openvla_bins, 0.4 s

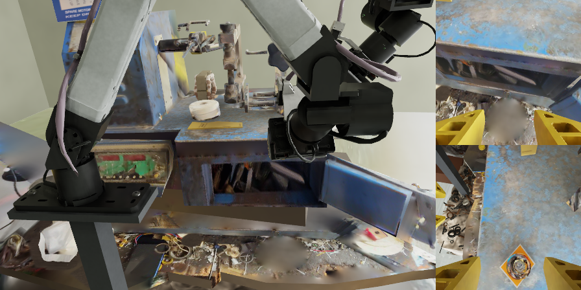R 237 -111 712, -64 67 37, 14 -37 92, 50. L 138 6 648, 1 26 96, 100 -8 1, 38. Camera 545, -9 -91 -40

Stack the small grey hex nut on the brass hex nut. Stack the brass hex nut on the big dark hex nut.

127 118 124 119 130 126 135 128 128 128 128 128 128 100
